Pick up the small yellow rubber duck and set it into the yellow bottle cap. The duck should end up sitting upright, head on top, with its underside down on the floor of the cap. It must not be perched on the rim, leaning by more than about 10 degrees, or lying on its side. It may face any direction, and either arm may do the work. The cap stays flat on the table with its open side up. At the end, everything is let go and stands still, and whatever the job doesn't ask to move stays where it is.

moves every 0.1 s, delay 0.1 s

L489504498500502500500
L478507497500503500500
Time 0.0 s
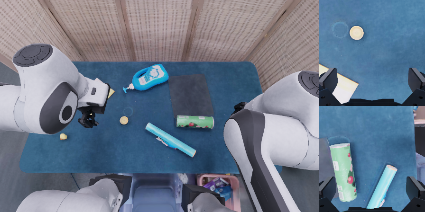C568 R569645283499600499485499401085e552560166 L442645299501600499488499401085e428561182

L457515494500507500500
L440522491500509501500
L426530487500511501500
L421535485501512501500
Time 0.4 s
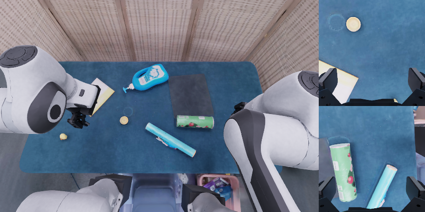C568 R569645283499600499485499401085e552560166 L428648299501600498481499402085e428561182

L421539484501513500500
L423542484501514500500
L426546485501514501500
L427550487500514501500
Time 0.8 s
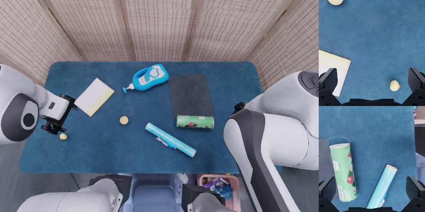C568 R569645283499600499485499401085e552560166 L404658295502600501469501405085e427560183

L430555489499514502500
L431560490498514502500
L436567490497514502500
L440573490497514502500
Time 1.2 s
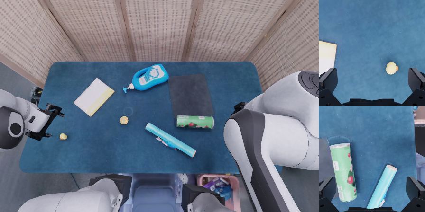C568 R569645283499600499485499401085e552560166 L384672292502600503456504410085e424557192

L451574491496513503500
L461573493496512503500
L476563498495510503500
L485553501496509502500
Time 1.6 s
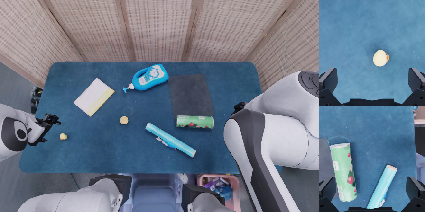C568 R569645283499600499485499401085e552560166 L372689289502600504447504415085e419554209

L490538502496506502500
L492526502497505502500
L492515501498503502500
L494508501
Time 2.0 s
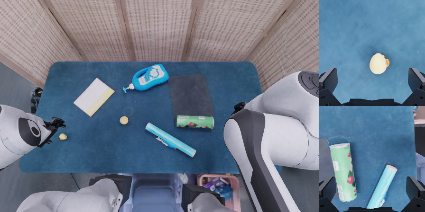C568 R569645283499600499485499401085e552560166 L370701290501600501442501419085e418554227

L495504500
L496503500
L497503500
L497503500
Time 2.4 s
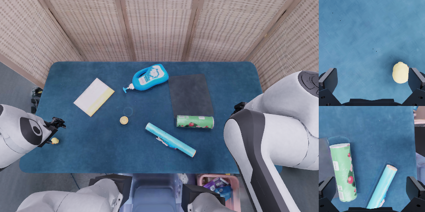C568 R569645283499600499485499401085e552560166 L370701290501600501441501419085e418554229

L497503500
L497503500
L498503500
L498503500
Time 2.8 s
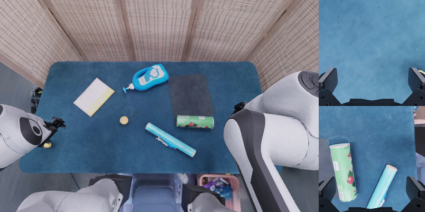C568 R569645283499600499485499401085e552560166 L369701290501600501441501419085e418554229

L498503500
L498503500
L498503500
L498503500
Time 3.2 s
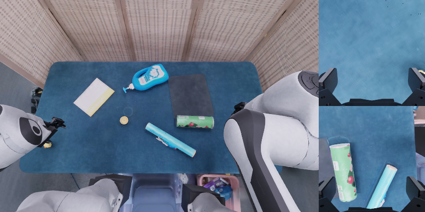C568 R569645283499600499485499401085e552560166 L369701290501600501441501419085e418554229

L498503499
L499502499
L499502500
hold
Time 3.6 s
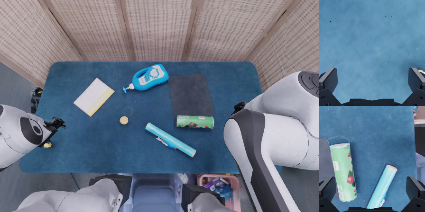C568 R569645283499600499485499401085e552560166 L369702290500600500441501419085e419554230

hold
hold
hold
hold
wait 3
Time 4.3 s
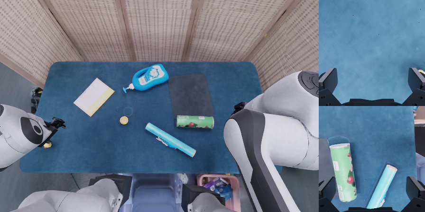C568 R569645283499600499485499401085e552560166 L369702290500600500441500419085e419554231

L493499496
L487499492
L475500484
L466500478
L461500475
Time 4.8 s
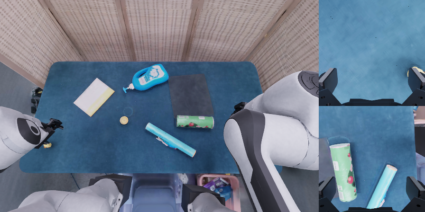C568 R569645283499600499485499401085e552560166 L364702287500600501441501420085e418554232

L459500474
L466500478
L473501481
L483501487
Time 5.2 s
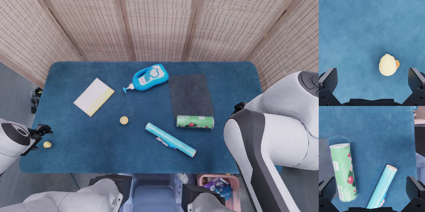C568 R569645283499600499485499401085e552560166 L352702281499600502441501419085e417555234

L490501491
L496501494
L500500496
L502500496
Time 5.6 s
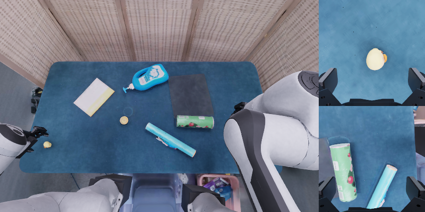C568 R569645283499600499485499401085e552560166 L349702279498600501441500419085e417555236

L503500496
L503500496
L503500496
L503500496
L503500496
L502499497
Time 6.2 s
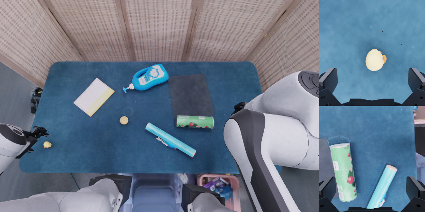C568 R569645283499600499485499401085e552560166 L349702278499600500441500419085e417556237

hold
L501499501
L502499502
L502499502
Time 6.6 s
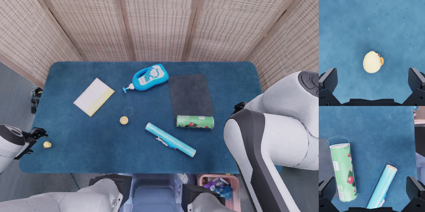C568 R569645283499600499485499401085e552560166 L349702278500600500441500419085e416556237

L502499502
L501503503
L499507504500499500500
L498514503
L496520501
L495523500
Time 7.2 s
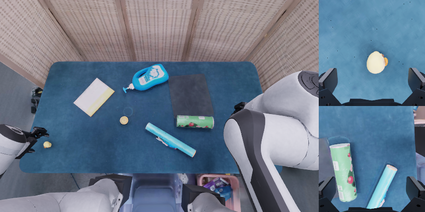C568 R569645283499600499485499401085e552560166 L350704279502600502442503419085e416557240

L494523499497499502500
L494519499498499503500
L494515500498499503492
L494512500499499503492
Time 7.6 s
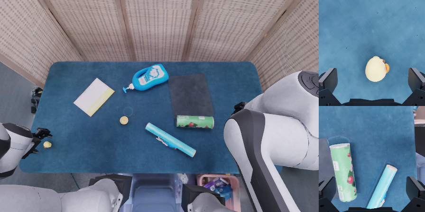C568 R569645283499600499485499401085e552560166 L350710278502600500443501418085e415559248

L494511501500499502492e489505506
L495508501e489503501
L494506500501499502489
L494505500500499502490
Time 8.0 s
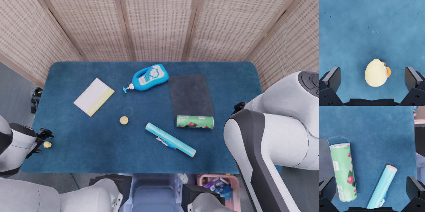C568 R569645283499600499485499401085e552560166 L350713279502600500443501418077e413561250

L495503501500500502480
L495503502500500503489
L495503502500500503490
L495502501e495501499
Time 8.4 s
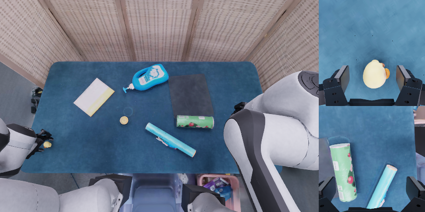C568 R569645283499600499485499401085e552560166 L350714278502600500443501418056e412561250

L495502501e495501498
L495501501
L495500500
L495499500
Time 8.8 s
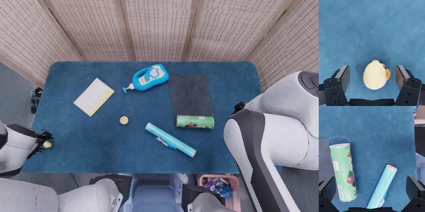C568 R569645283499600499485499401085e552560166 L350714278502600501444502417056e411561250

L495499501
L496499501
L496499501
L495499501
L495499501
L495499501
L495499501
L495499501
L497499500
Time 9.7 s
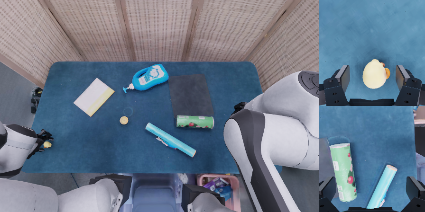C568 R569645283499600499485499401085e552560166 L349714279501600501443501418056e411561250

hold
hold
hold
hold
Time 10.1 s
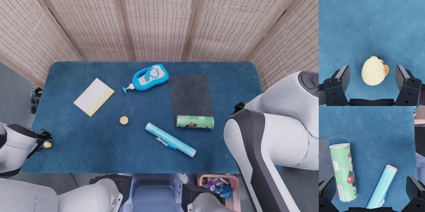C568 R569645283499600499485499401085e552560166 L348714279500600500443500418056e411561250

hold
hold
hold
hold
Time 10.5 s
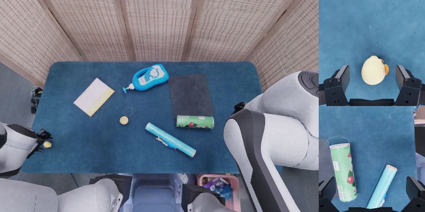C568 R569645283499600499485499401085e552560166 L348714279500600500444500417056e411561250

hold
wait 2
L501500500500500500460
L500500500500500500460
L500500500500500500460
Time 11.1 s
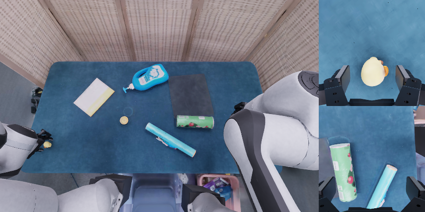C568 R569645283499600499485499401085e552560166 L349714279500600500444500417040e411561250

L500499500500500500460
L500499500500500500476
L500499500500500500479
L500499500500500500479e496499494
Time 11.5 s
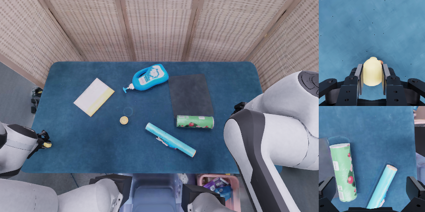C568 R569645283499600499485499401085e552560166 L349714279500600500444500417021e411561250

L500499500500500500479e496499494
hold
L500498500
L500497500
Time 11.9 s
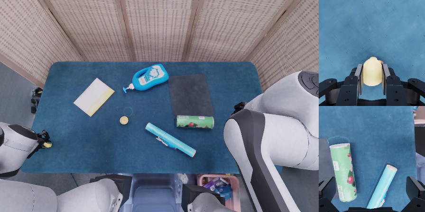C568 R569645283499600499485499401085e552560166 L349715279499600499444499417021e410561249

L500497500
L500497500
L500497500
L500497500
L500497500
L500497500
L501497500
L501498501
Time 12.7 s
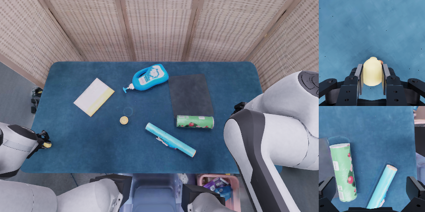C568 R569645283499600499485499401085e552560166 L348714278499600499444499417021e410561249

L502498501
L503499501
L503499501
L505492501
L507486502
L518477506
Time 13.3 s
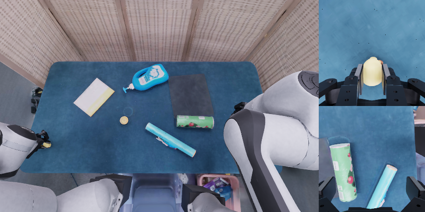C568 R569645283499600499485499401085e552560166 L348714279499600499444499417021e411560247

L530471510
L551469517
L567470522
L582474526501500497490
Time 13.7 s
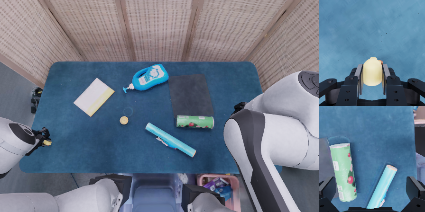C568 R569645283499600499485499401085e552560166 L357706283497600498444497417021e416556238

L590479527501500497490
L593484528
L593488528
L592493527
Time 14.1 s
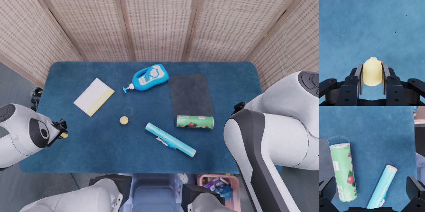C568 R569645283499600499485499401085e552560166 L379701291498600499444498417021e422553227

L590496527
L589499527
L589500527498500499490
L589503528
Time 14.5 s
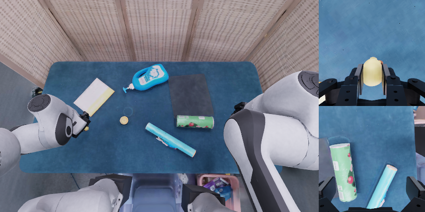C568 R569645283499600499485499401085e552560166 L409700301497600501443499418021e427552225

L589505528497499499490
L582508528497499498490
L575512529496498499490
L560515526496498498490
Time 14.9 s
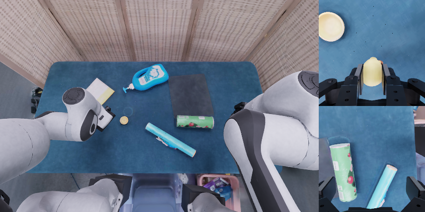C568 R569645283499600499485499401085e552560166 L435699307497600502442500418021e432552228

L549517523495498499490
L534517517495498498490
L524515514495498498490
L515512509496498498490
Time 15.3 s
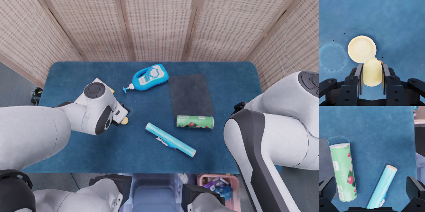C568 R569645283499600499485499401085e552560166 L446702312497600501442499418021e435553235

L511509507497498499490
L509507505497498499490
L509506505497499499490
L509506505497499499490
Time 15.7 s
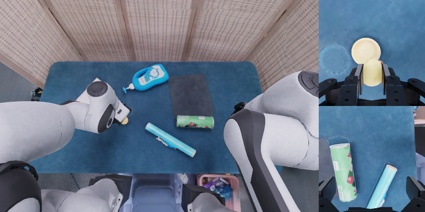C568 R569645283499600499485499401085e552560166 L446702312497600500443499418021e436554237

L509506505497499499490
L509506504497499499490
L509506504497499499490
L509506504497499499490
L509506504497499499490
L509506504497499499490
L508506503497499499490
L506505503
L502504502
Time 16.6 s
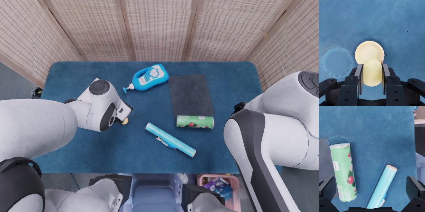C568 R569645283499600499485499401085e552560166 L448703313498600498443497418021e436554239

L500502501
hold
hold
hold
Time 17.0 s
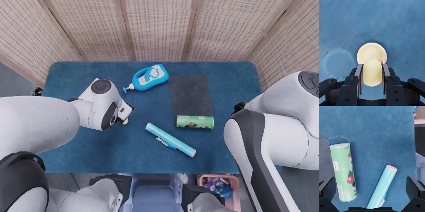C568 R569645283499600499485499401085e552560166 L449704313498600498443497418021e437555240

hold
hold
hold
hold
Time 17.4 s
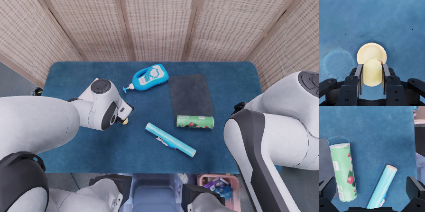C568 R569645283499600499485499401085e552560166 L448704313498600498444497417021e437555240

L502502499
L504504498
L505510497
L504515498
L502516499
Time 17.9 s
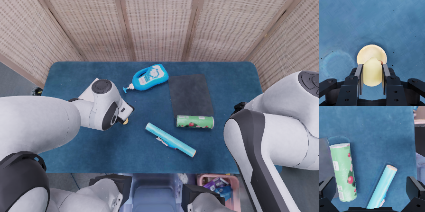C568 R569645283499600499485499401085e552560166 L449705313498600497443496418021e437555241

L501516500
L501515501
L501513502
L501512503
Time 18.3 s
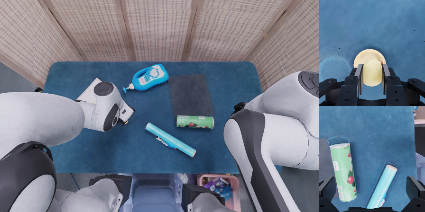C568 R569645283499600499485499401085e552560166 L449708312498600496443495418021e438556244

L501511503
L501510504
L501508504
L501507504
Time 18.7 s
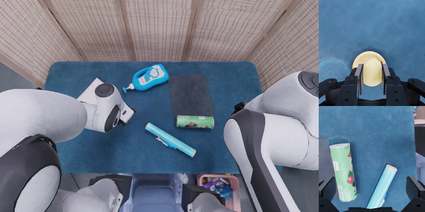C568 R569645283499600499485499401085e552560166 L449711312498600496443495418021e438557247

L501505504
L501504503
L501503503
L501502503
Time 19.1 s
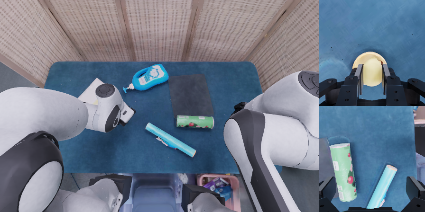C568 R569645283499600499485499401085e552560166 L450712312498600496443495418021e438558248

L501502503
L501502503
L501502503
L501502503
L501502502
L500502500
hold
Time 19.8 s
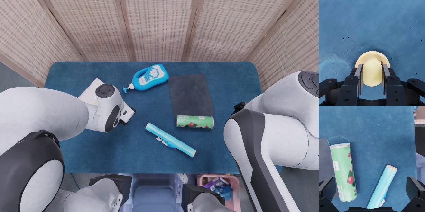C568 R569645283499600499485499401085e552560166 L450712313498600497444497417021e438558249

hold
hold
hold
hold
L500500499500500500532
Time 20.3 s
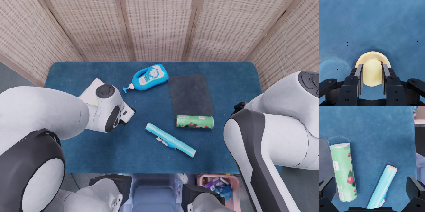C568 R569645283499600499485499401085e552560166 L450713313498600497444497417021e438558249

L500500499500500500532
L500500499500500500532
L500500499500500500523
L500499499500500500511
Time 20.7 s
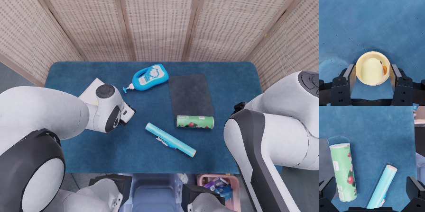C568 R569645283499600499485499401085e552560166 L450713313498600497444497417053e438558249

hold
L500496499
L500492499
L500483499
L500473499
L500460499500501500532
L499449498500501500532
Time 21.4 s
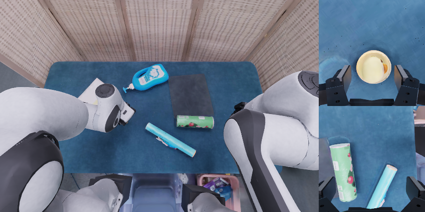C568 R569645283499600499485499401085e552560166 L450710313498600498444497417053e438557245

L500447497500501500532
L500449496500501500519
L500460495500501500506
L500470494
